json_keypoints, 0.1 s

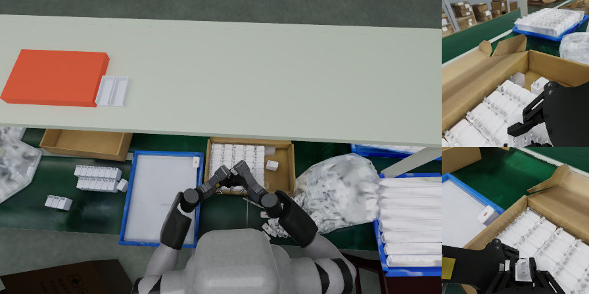R 399 -37 161, 69 43 -57, 53 -85 0, 19. L 404 -38 114, 49 -71 -50, -85 -53 -9, 28. Camera 79 30 1228, 38 -2 -93, -9 -100 -1
{"right": {"points": [315.4, -88.9, 229.4, 388.4, -20.2, 160.6, 409.1, -53.3, 160.6]}, "left": {"points": [344.9, 47.2, 175.1, 383.7, -50.5, 112.4, 424.4, -25.0, 116.6]}}

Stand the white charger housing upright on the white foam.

{"right": {"points": [315.6, -89.4, 229.1, 388.2, -19.8, 160.2, 410.3, -55.4, 160.4]}, "left": {"points": [344.4, 47.2, 176.2, 395.6, -43.3, 115.5, 412.5, -32.8, 117.4]}}
